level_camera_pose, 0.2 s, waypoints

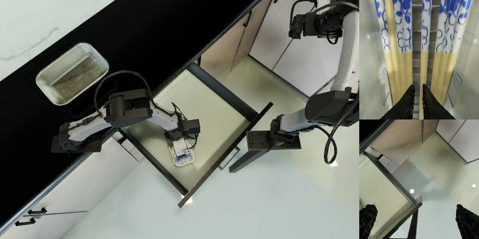R 404 581 527, -3 90 44, 100 2 2, 94. L -29 1058 300, -1 100 1, -93 0 -36, 12. Camera 894, -1 93 36, 100 1 0
R601645382497590544600502502094 L493764325499600501407500464012

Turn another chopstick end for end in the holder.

L492758325499600500407499464013
